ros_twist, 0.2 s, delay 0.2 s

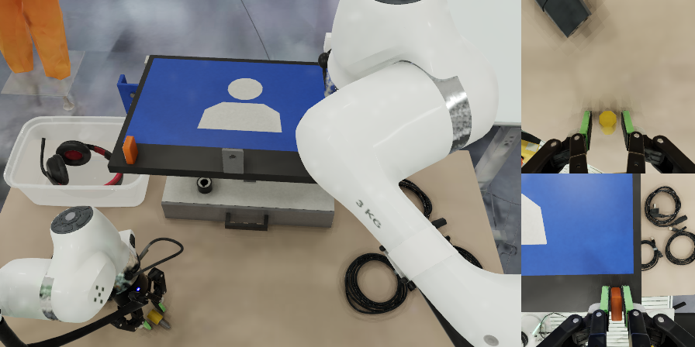R 458 -160 451, 22 0 -97, -3 -100 0, 14. L 347 186 17, -13 -21 -97, 85 -53 0, 36. Camera 24 -54 1009, 58 2 -82, 3 -100 0

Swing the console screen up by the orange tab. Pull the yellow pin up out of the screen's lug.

right_twist: {linear: {x: 0.007, y: 0.000, z: 0.019}, angular: {x: 0.00, y: 0.00, z: 0.00}}
right_gripper: {position: 0.000}
left_twist: {linear: {x: 0.000, y: 0.000, z: 0.000}, angular: {x: 0.00, y: 0.00, z: 0.00}}
left_gripper: {position: 0.038}
